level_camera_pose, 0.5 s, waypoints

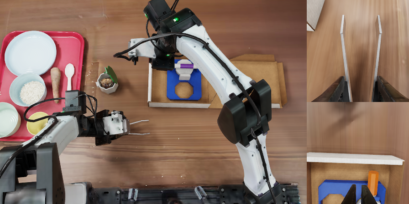R -1 769 359, -28 96 5, -1 -5 100, 5. L -105 866 169, 70 71 10, 10 4 -99, 33. Camera 905, -1 96 29, 100 1 0
R500692340472596505499495600005 L474717292570571510510504401033

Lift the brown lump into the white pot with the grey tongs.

R473696339446584500500500600000 L476722290575565507508501400032
